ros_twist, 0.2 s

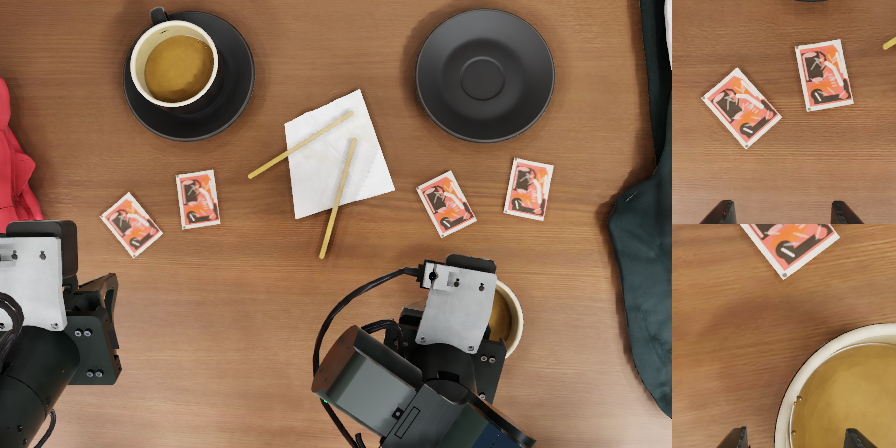R 235 -29 95, 46 -7 -88, -16 -99 0, 34. L 260 281 189, 55 1 -84, 2 -100 0, 33. Camera 265 32 718, 10 7 -99, 1 -100 -6

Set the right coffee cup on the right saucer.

right_twist: {linear: {x: 0.011, y: -0.002, z: -0.040}, angular: {x: 0.00, y: 0.00, z: 0.00}}
right_gripper: {position: 0.034}
left_twist: {linear: {x: 0.000, y: 0.000, z: 0.000}, angular: {x: 0.00, y: 0.00, z: 0.00}}
left_gripper: {position: 0.034}
